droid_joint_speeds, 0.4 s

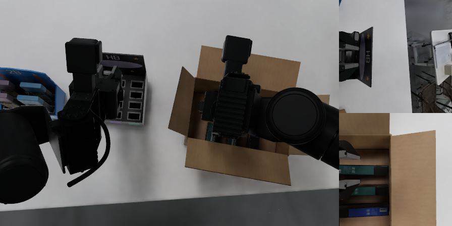R joints -73 -29 92 -81 -145 19 -68, 497 -81 106, 19 -3 -98, -18 -98 0, 35. L joints -53 45 -66 -104 97 28 57, 557 147 179, 71 -6 -70, -8 -100 0, 23. Camera 326 28 803, 24 -1 -97, 0 -100 0

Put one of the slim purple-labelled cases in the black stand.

[0.02, 0.03, 0.01, 0.04, 0.01, -0.02, 0.00, 0.68, -0.03, -0.05, -0.01, 0.09, -0.01, 0.02, -0.04, 0.91]
